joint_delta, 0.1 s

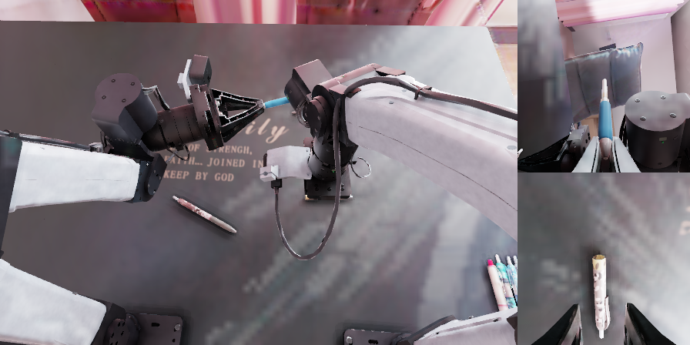R joints 28 99 66 -57 0 -65, 264 -90 58, 0 -1 -100, 100 6 0, 29. L joints -9 100 33 66 61 -82, 343 27 180, 34 -94 0, -12 -5 99, 9. Camera 59 -11 557, 41 6 -91, 7 -100 -3

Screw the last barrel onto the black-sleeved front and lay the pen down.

R499498495501499502501 L500500500500500500491
